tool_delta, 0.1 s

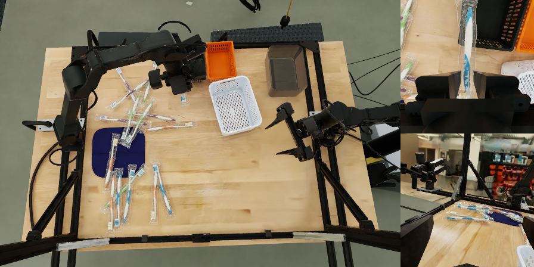R 226 843 208, -93 -7 -37, -37 -9 93, 80. L -69 916 435, 11 99 0, 97 -11 20, 18. Camera 1027, 0 96 26, 100 0 0

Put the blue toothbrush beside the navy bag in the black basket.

R500500500500500500500 L543527525495487505482
